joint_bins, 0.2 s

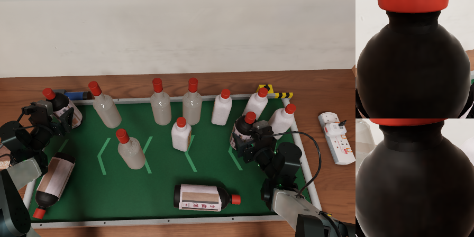R joints -11 90 28 43 -30 -11, 405 -245 140, 90 33 -30, 35 -94 2, 75. L joints 25 113 55 43 40 9, 499 373 160, 95 -25 -19, -26 -97 -2, 75. Camera 78 -37 843, 48 1 -88, -1 -100 -2

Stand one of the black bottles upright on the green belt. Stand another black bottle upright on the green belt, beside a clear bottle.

128 131 127 132 128 129 92 128 130 127 130 128 128 91
